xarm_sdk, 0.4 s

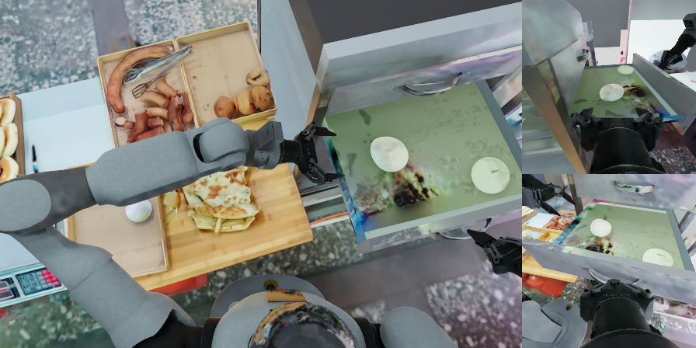R 222 -426 410, 61 31 -73, 47 -88 2, 0. L 398 -140 441, 11 -88 -46, -99 -13 0, 101. Camera 91 46 1241, 31 0 -95, -1 -100 0
right.set_servo_cartesian([222.2, -426.3, 409.5, 178.8, -43.3, 28.6])
right.set_gripper_position(0)
left.set_servo_cartesian([397.9, -139.8, 440.6, -179.5, -62.7, -83.2])
left.set_gripper_position(840)

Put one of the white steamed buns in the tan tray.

right.set_servo_cartesian([217.3, -425.1, 402.7, 179.7, -42.3, 28.3])
left.set_servo_cartesian([409.8, -173.7, 431.2, -179.6, -62.7, -84.6])
left.set_gripper_position(849)
